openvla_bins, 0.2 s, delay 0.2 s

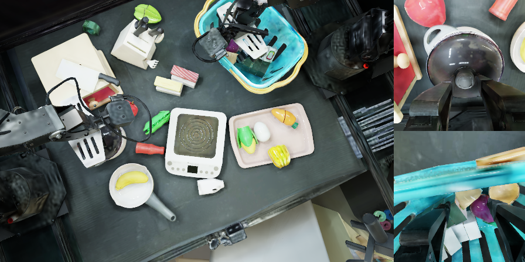R 97 -215 684, -13 22 97, -56 -82 11, 47. L -249 16 622, -3 13 99, 41 91 -10, 26. Camera 714, 1 -12 -99

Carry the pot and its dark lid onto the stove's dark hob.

131 123 101 128 128 127 200 129 149 111 128 128 127 0
